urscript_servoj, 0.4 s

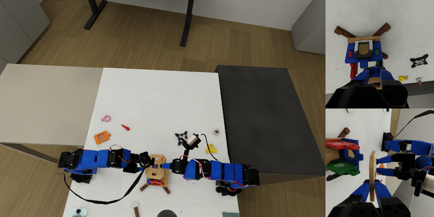R joints 16 -23 20 35 9, 20 -25 180, 6 85 -53, -6 53 85, 7. L joints -13 -12 7 62 84, 33 53 129, 6 -53 -84, 100 -4 9, 15. Camera -90 -19 824, 47 2 -88, 8 -100 2
servoj([0.2797, -0.3982, 0.3483, 0.6174, 0.1508]) # right
rq_move(240) # right
servoj([-0.2233, -0.2037, 0.1212, 1.0833, 1.4574]) # left
rq_move(221) # left

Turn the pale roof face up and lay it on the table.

servoj([0.2735, -0.3935, 0.3427, 0.6269, 0.1520]) # right
rq_move(255) # right
servoj([-0.2122, -0.1980, 0.1157, 1.0898, 1.4742]) # left
rq_move(187) # left
